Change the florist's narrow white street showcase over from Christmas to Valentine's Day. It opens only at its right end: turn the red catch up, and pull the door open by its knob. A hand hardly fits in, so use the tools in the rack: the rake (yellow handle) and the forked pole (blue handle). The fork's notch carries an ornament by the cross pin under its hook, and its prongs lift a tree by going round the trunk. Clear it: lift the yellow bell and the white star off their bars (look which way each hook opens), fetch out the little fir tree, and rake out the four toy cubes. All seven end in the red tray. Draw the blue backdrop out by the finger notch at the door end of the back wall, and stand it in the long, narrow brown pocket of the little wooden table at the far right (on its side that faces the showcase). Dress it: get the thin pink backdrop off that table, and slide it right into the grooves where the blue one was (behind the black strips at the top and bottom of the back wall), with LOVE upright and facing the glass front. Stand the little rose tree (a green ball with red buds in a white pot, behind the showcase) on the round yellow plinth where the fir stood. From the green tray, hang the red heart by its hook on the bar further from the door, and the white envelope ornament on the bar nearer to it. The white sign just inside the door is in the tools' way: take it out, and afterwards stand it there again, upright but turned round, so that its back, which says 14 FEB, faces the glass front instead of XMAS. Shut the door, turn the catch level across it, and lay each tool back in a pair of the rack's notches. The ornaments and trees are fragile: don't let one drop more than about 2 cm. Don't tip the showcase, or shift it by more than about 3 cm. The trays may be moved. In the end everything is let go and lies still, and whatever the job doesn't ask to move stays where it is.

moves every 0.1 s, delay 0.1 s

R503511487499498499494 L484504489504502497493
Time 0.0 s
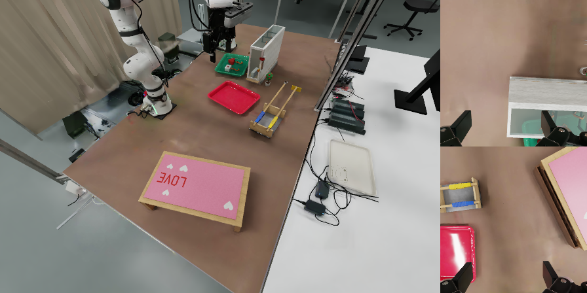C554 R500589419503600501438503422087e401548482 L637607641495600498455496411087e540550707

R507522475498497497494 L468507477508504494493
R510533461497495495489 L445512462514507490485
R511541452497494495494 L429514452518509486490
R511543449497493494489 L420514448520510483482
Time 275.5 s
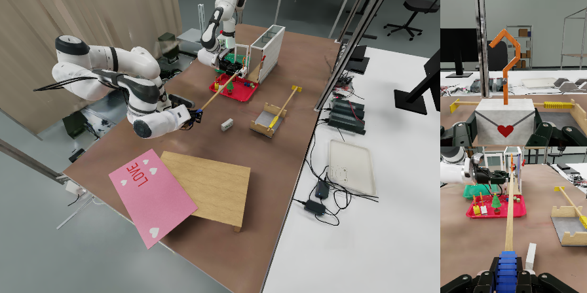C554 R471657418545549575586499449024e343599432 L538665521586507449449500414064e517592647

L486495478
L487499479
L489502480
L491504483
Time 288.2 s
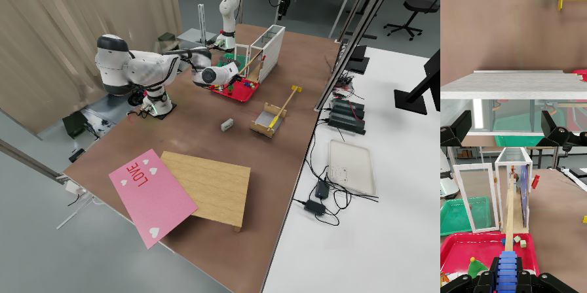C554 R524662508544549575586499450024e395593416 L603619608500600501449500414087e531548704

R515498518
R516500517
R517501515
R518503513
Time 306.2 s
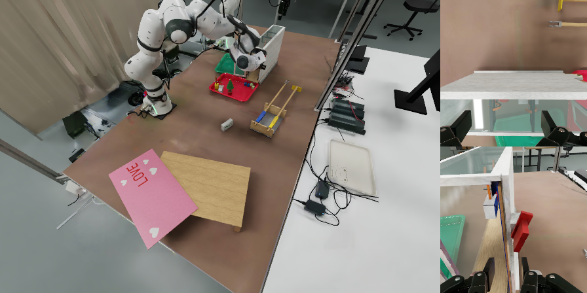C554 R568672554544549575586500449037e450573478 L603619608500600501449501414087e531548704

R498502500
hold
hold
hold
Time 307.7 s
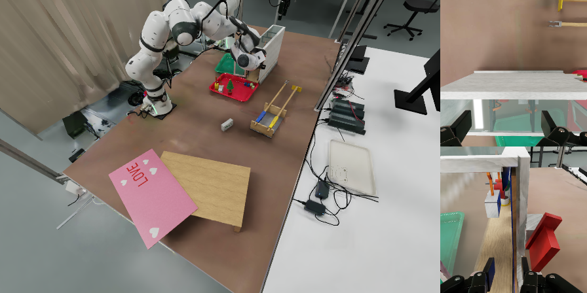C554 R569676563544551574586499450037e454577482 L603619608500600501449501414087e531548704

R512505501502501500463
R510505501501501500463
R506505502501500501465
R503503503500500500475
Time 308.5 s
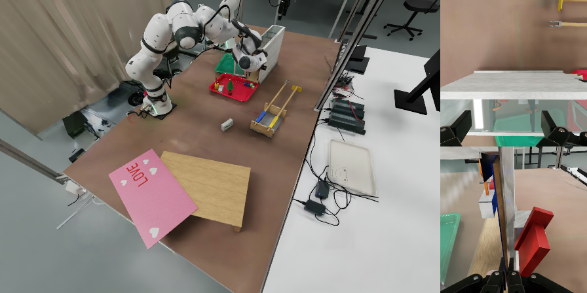C554 R572678563544550574586500449005e456580482 L603619608500600501449501414087e531548704

R501498498500501500495
R501498498
R501498498
R501498498
R501498498
R497497494
R494496490
R490496486
R487495481
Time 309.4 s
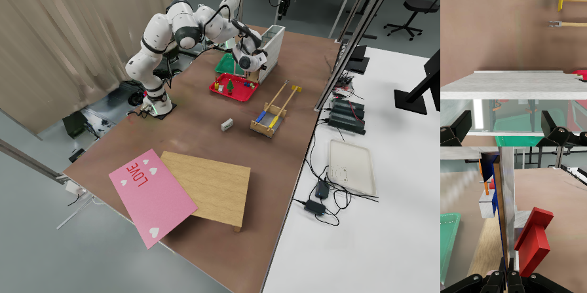C554 R572678563544550574586500449005e456580481 L603619608500600501449501414087e531548704

R483495476
R481496472
R479495469
R477495467
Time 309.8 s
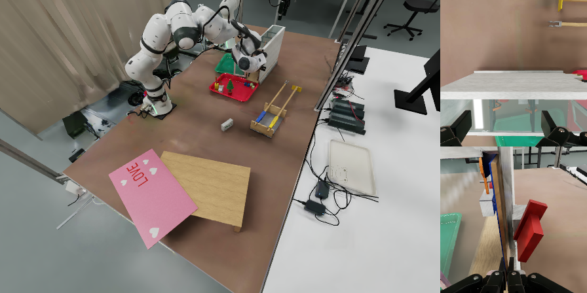C554 R571678561544550575586501449005e455579479 L603619608500600501449501414087e531548704

R476495466
R476495465
R476495465
R476495466
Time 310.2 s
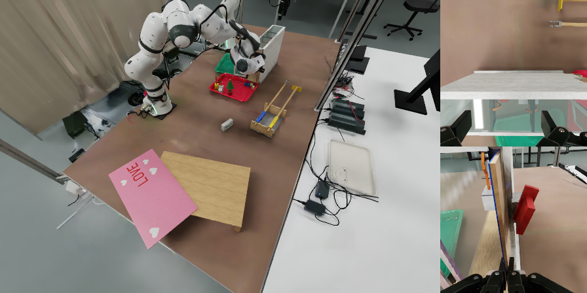C554 R567678554544550575586501448005e452576476 L603619608500600501449501414087e531548704

R476495466
R476495466
R476495466
R476495466
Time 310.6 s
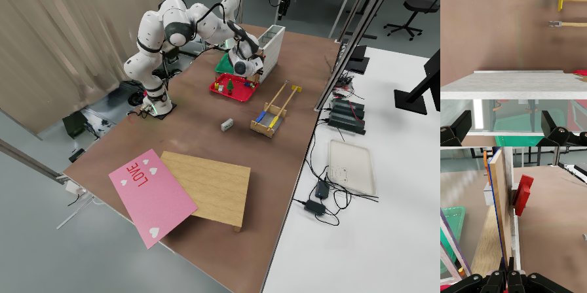C554 R563678548544550575586502449005e449573474 L603619608500600501449501414087e531548704

R475495466
R475495466
R475494467
R475494467
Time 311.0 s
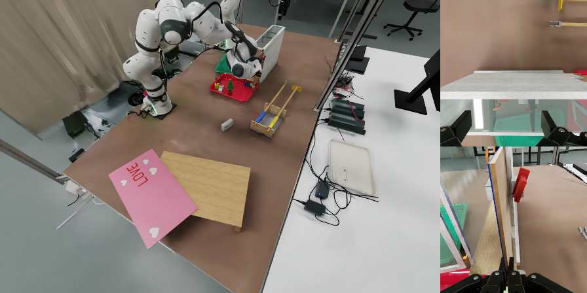C554 R560678542544550575586502449005e446571472 L603619608500600501449501414087e531548704

R475494468
R475494468
R475494468
R474494469
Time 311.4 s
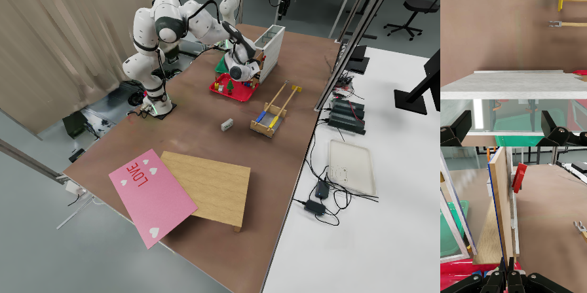C554 R557678536544550575586502448005e443569470 L603619608500600501449501414087e531548704

R474494469
R474494469
R474495469
R473495470
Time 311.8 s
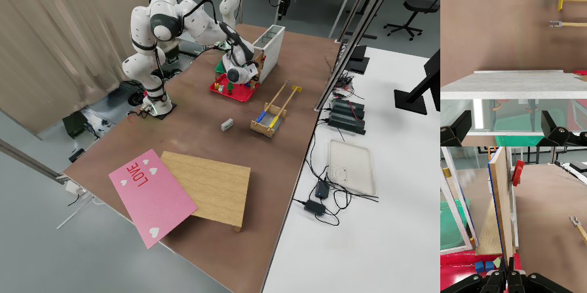C554 R553678530544550574585502448005e440566469 L603619608500600501449501414087e531548704

R473495470
R473495471
R477494477
R480494483
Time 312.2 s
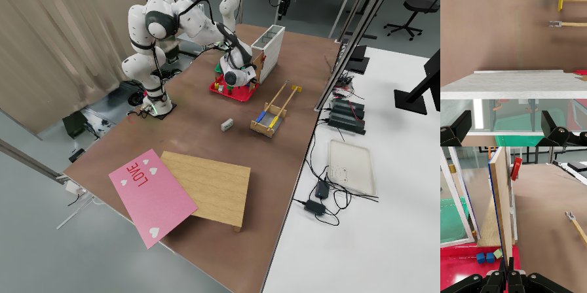C554 R550678524545550574585502448005e437565468 L603619608500600501449501414087e531548704

R483495488
R484495490
R485496491499498499533
R485496491499498499533
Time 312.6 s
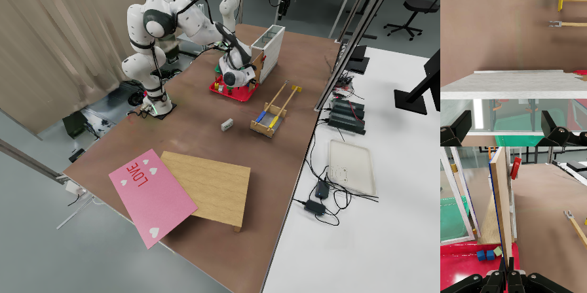C554 R550678522545550574585501447005e436564468 L603619608500600501449501414087e531548704

R486496494499498499532
R488496500500498499523
R491498506500498500513
R496500507
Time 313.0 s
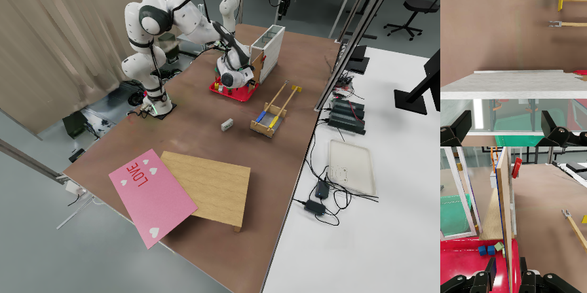C554 R546676519545550574586500448039e433562469 L603619608500600501449501414087e531548704

R500501506
R502501505
R503501504
R504501503
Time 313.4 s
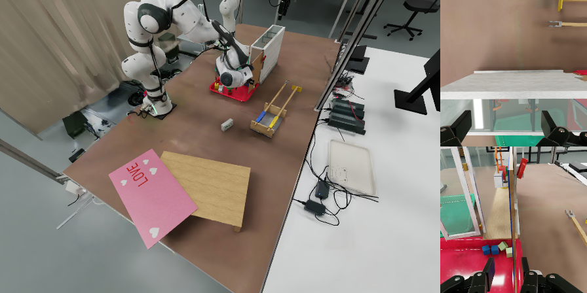C554 R545676520544550574586500449038e433561470 L603619608500600501449501414087e531548704

R504501502
R504501501
R504501500
R503484498493501505500
R502466496485501510500
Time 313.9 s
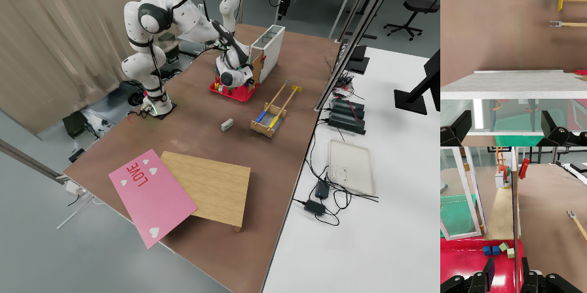C554 R545676521543551575586500450038e432560471 L603619608500600501449501414087e531548704

R501445494476501515500
R499430494470502517500
R497441495475504513500
R500453502475505513500
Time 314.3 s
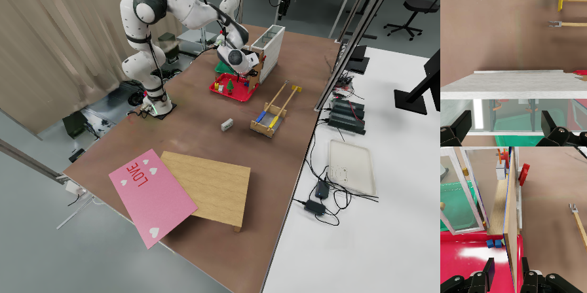C554 R547664521533569564588501453038e426556478 L603619608500600501449501414087e531548704

R500474500480505511500
R506481506478504514500
R508487505483503512500
R517492518480503515500
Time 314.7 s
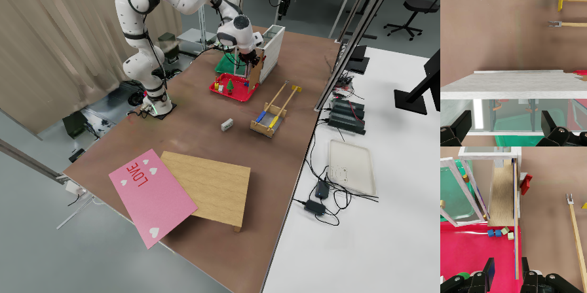C554 R547652524525587541587498451038e420552487 L603619608500600501449501414087e531548704

R518498516485503512500
R529504529480503515500
R535507536477503517500
R541508542475503519500
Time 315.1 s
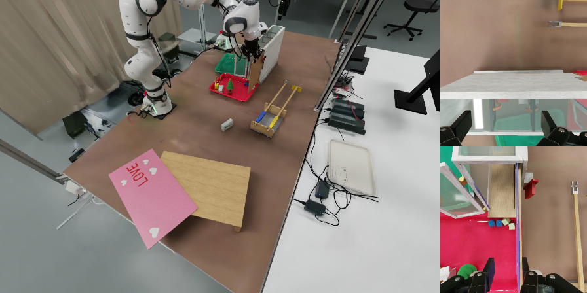C554 R550650532514597520588498452038e428556489 L603619608500600501449501414087e531548704

R538508532482504514500
R535510525489505510500
R530511518493505507500
R527507513495504505500
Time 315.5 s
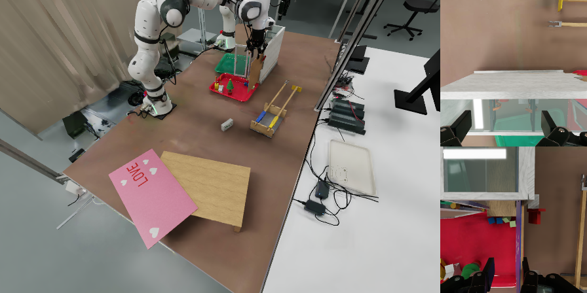C554 R556651544503600504587499451038e444566494 L603619608500600501449501414087e531548704

R524504512495504504500
R519502507496503503500
R514502502497503502500
R511502497498503501500
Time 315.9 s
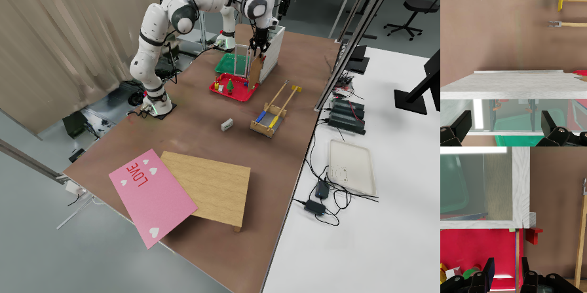C554 R560652549500600501587500451038e450573497 L603619608500600501449501414087e531548704

R508502493498503501500
R506502492498503501462
R505503493498503501462
R504503495498502500465
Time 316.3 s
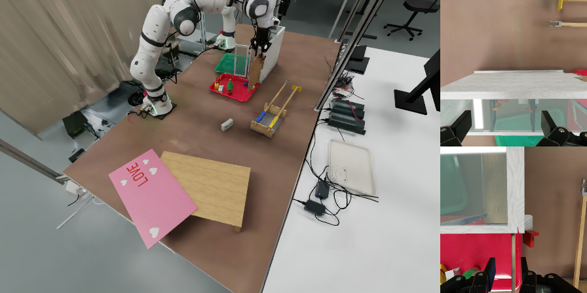C554 R562651548500600501587501450025e452575498 L603619608500600501449501414087e531548704

R503503498499502500475
R501502500499501500484
R500500500500500500493
R500500500500500500495
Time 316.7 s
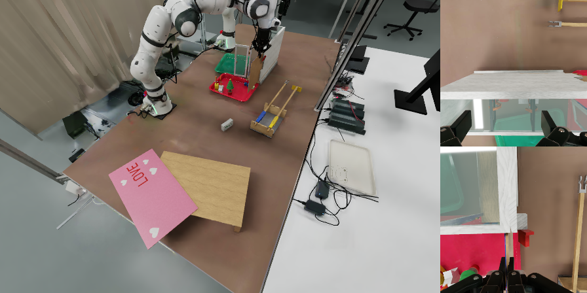C554 R563652547500600500586500449005e453575498 L603619608500600501449501414087e531548704

R500500500500500500495
R500500500500500500495
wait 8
R496499495
R493499490
R490499485
R486498480
R483498476
R480498474
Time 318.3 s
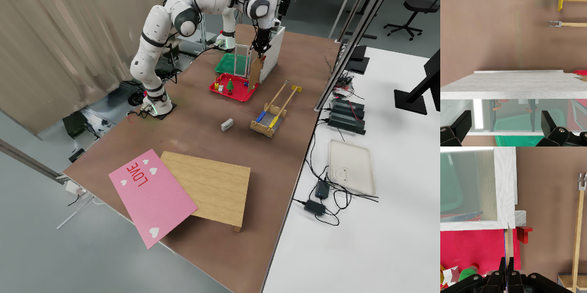C554 R562652545499600499586500448005e452575498 L603619608500600501449501414087e531548704

R479497474
R478497474
R478497473
R478497473502498499495
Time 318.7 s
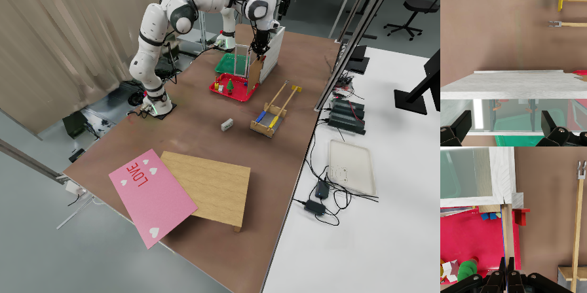C554 R559652539499600498585500447005e449571495 L603619608500600501449501414087e531548704

R478497474502497499495
R477497474501497499495
R477496474501497499495
R477496474501497498495
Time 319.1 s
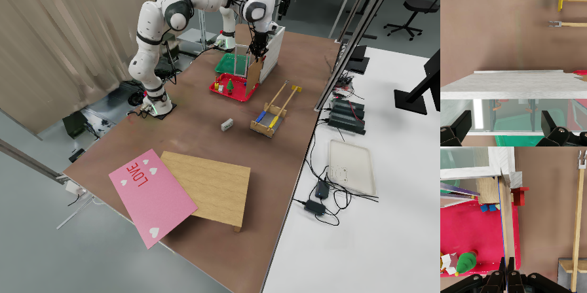C554 R556653534498600498585501447005e445567493 L603619608500600501449501414087e531548704

R477496474502498498495
R477496475502498498495
R477496475502498498495
R477497476502497498495
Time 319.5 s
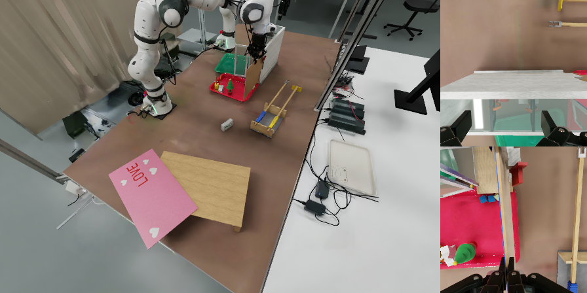C554 R553652528498600498585500447005e441564491 L603619608500600501449501414087e531548704

R477497476502497498495
R477497476502497498495
R477497477502498498495
R477497478502498498495
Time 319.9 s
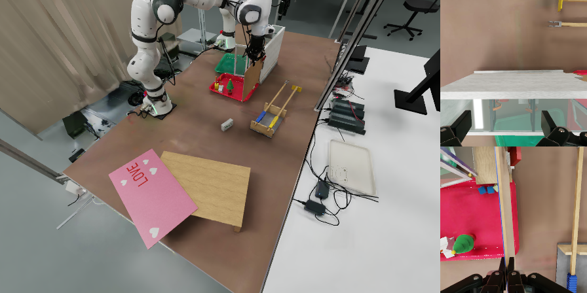C554 R549652521498600498585501447005e437561490 L603619608500600501449501414087e531548704

R477497478502498498495
R477498478502498498495
R476498478502497498495
R475498477502497498495
